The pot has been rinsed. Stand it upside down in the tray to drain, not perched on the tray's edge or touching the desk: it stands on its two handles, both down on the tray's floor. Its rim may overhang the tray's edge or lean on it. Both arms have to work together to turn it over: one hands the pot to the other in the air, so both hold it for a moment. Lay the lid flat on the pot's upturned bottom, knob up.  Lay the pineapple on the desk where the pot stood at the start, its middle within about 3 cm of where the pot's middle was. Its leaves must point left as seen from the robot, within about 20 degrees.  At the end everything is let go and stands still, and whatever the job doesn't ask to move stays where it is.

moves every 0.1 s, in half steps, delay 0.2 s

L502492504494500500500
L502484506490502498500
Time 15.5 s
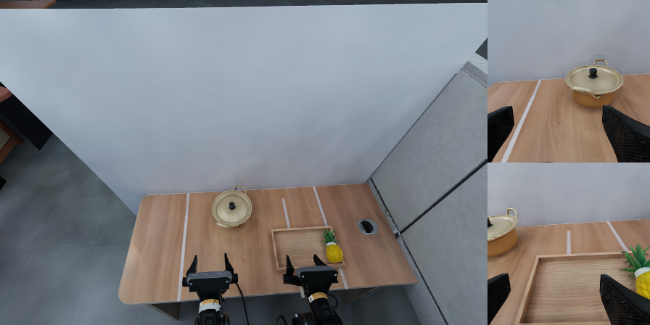C549 R549706319490538592599510507092 L473698317490525596599506509092

L507462522476504497492
L510444539466504494492
L515436571456506492488
L520440595448508492491
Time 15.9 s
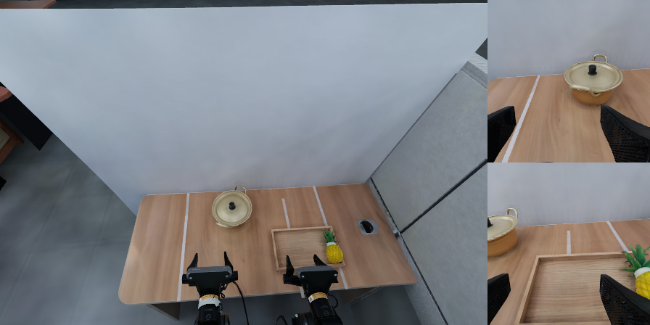C549 R549706319490538592599510507092 L473695319491534594600506507086

L523462619444508491489
L526482629444508493492
L532512632448510496490
L536532630450508496493
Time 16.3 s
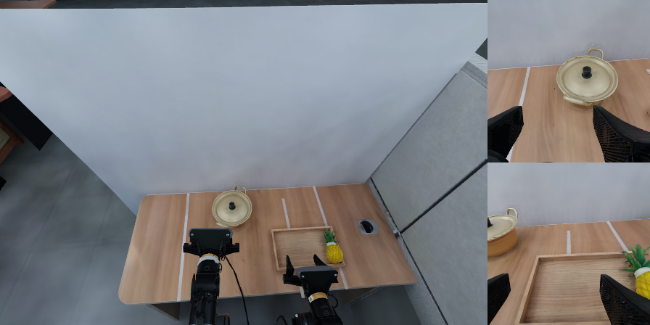C549 R549706319490538592599510507092 L475686335496560580600504502071

L536554624454508496491
L537566616456506496493
L534566594464506496493
L533562576470506497500
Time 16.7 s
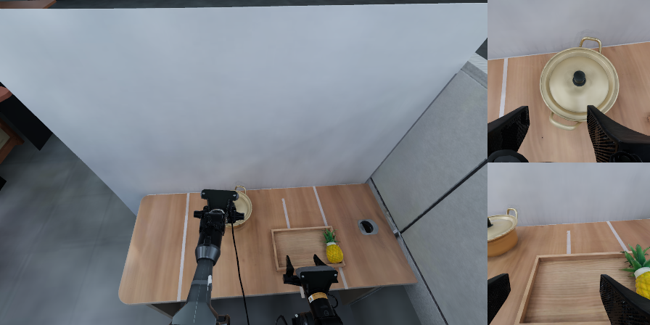C549 R549706319490538592599510507092 L480693357500582558600503497059

L526546549478504497500
L521530533486504497500
L513514517492502498500
L510504508
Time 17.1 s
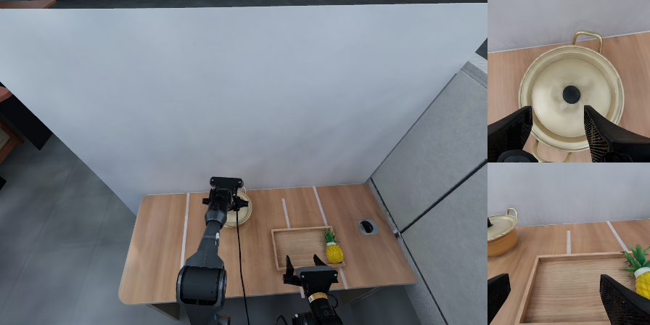C549 R549706319490538592599510507092 L484704368502590543600501494054

L510500504
L510498502
L508498502
L506498502
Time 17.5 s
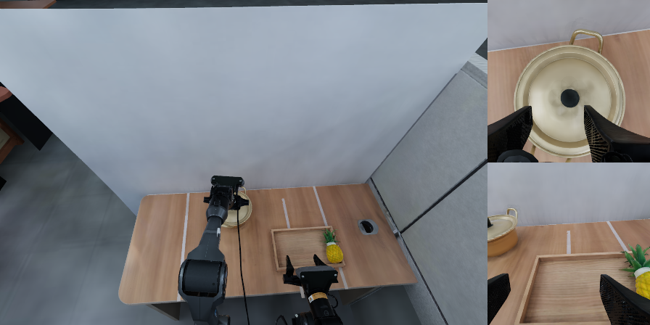C549 R549706319490538592599510507092 L484705370502591541600500494054

L504500500
hold
hold
hold
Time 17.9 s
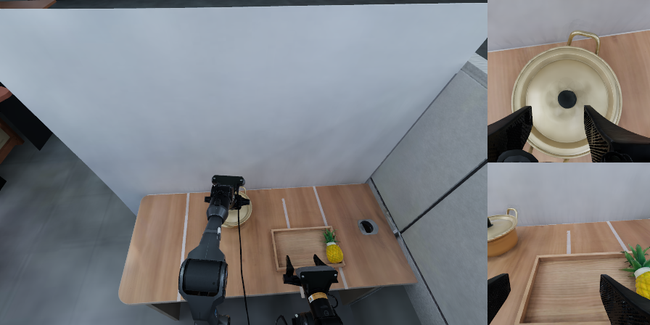C549 R549706319490538592599510507092 L485705370503591541600500494054

hold
L504510506
L506518510
L509530518
L511536527
L511540531
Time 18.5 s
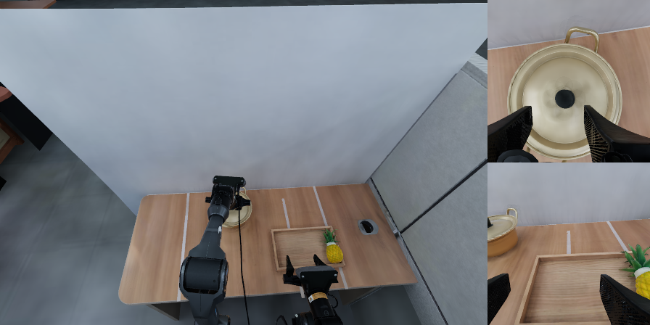C549 R549706319490538592599510507092 L486707370503592539600500493054

L507542530
L503536526
L499532520
L497520512504498502460
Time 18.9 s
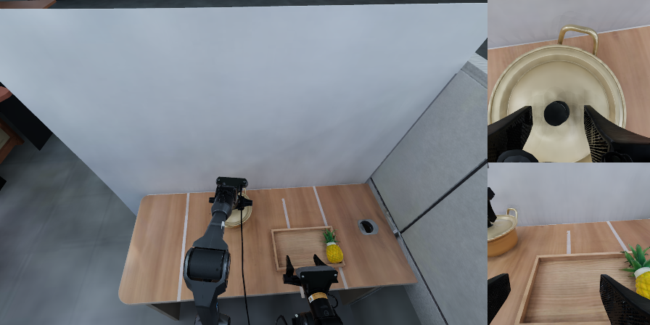C549 R549706319490538592599510507092 L488714374504592539600499493054

L498510508504498502460
L496506504502498502471
L498504502502500500488
L498504502502500500488
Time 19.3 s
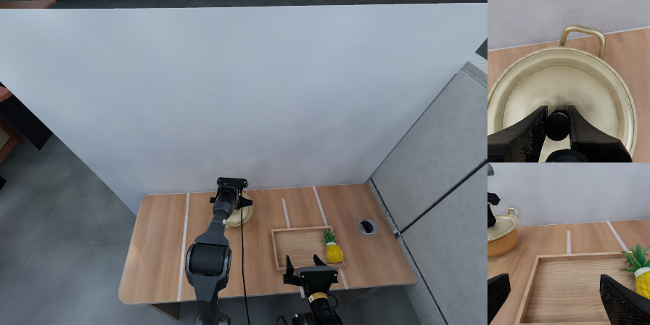C549 R549706319490538592599510507092 L488716376503592540600500493022

L496504502502500500488
L498504502
L498504500
L498504500
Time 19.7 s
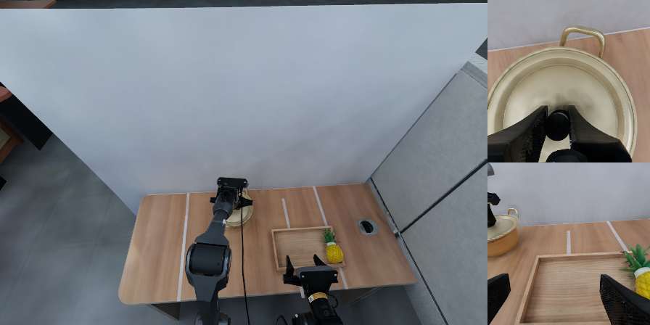C549 R549706319490538592599510507092 L488716376503591541600500493022

L496504498
L498504498
L498504498
L500504498
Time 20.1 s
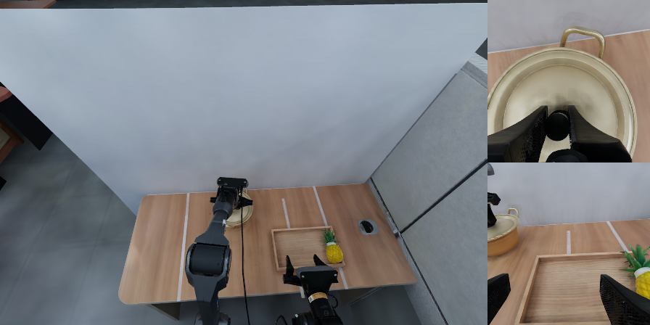C549 R549706319490538592599510507092 L488716376503591542600500493022

L500504498
L500502498
L500502498
L500502498
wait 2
L500490498
L500476498
L498442496
L496410494
L485400471502494500490
L472398453508488500490
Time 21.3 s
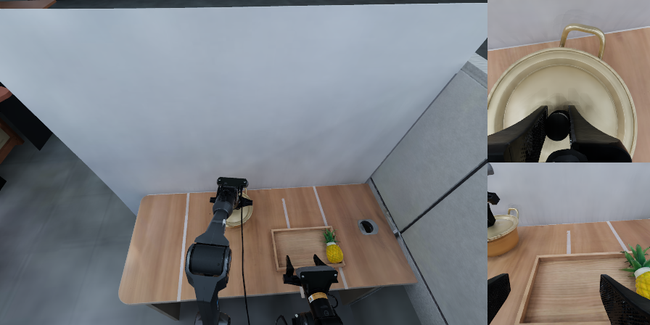C549 R549706319490538592599510507092 L488715375503592539600500493022

L456426420508482500490
L441456393506476500490
L431476377504474500490
L430480375504472500490
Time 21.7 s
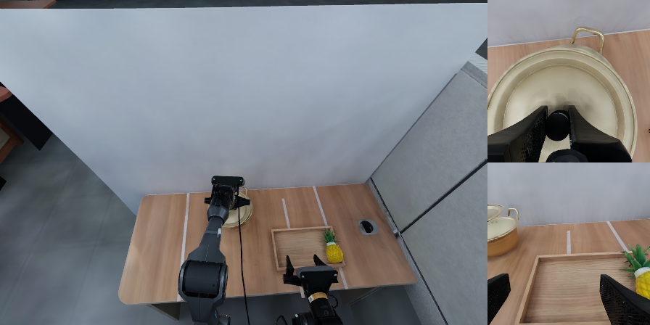C549 R549706319490538592599510507092 L484704366501592540600500498022

L431480379508472500490
L431482379508472500490
L437504387508476500490
L443526395506478502490
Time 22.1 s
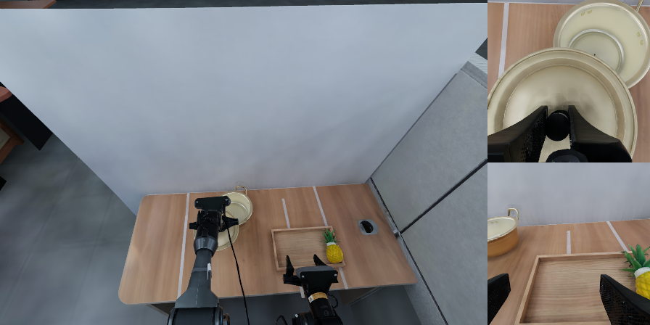C549 R549706319490538592599510507092 L472704344495592539599500514022

L461556430506486502490
L477572467508492502490
L488562497512498501490
L493546512512498501490
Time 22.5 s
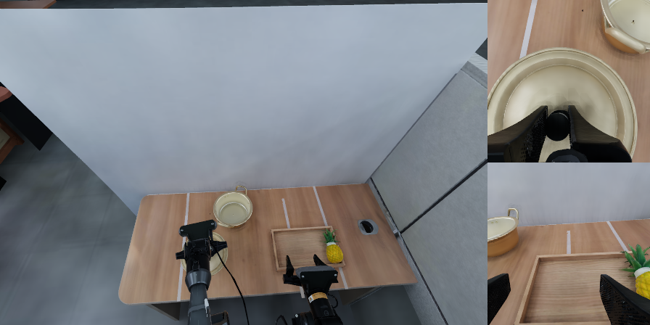C549 R549706319490538592599510507092 L464713325490593536597501526022

L495534518510500502490
L495530518510498502490
L495528518508498502490
L495526516508500502490
